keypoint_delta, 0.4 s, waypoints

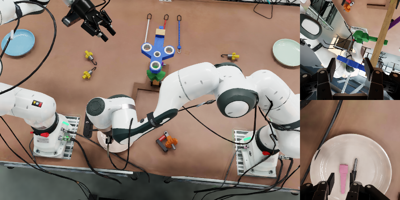R -171 1076 275, 2 100 -1, 0 1 100, 33. L -154 726 589, 67 48 -56, 42 38 83, 56. Camera 1153, 1 92 39, 100 -1 0

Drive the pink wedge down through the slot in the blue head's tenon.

R495522496501501507502500498 L500500500498499496502502504
